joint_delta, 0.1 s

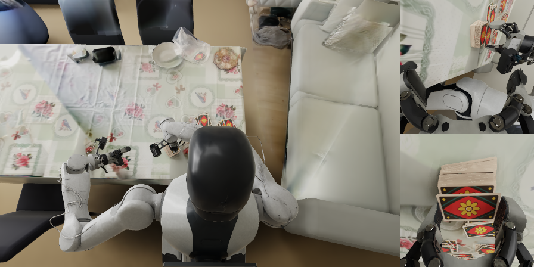R joints -5 -112 -13 -51 -17 -41 70, 340 193 49, -4 9 -100, 88 47 1, 81. L joints 128 -37 -127 -94 -32 -5 -76, 270 424 115, 39 -72 -58, 28 -50 82, 120. Camera -16 34 1228, 35 0 -94, 1 -100 0

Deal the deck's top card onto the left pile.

R511540508489510509504496 L500500500500500500500501
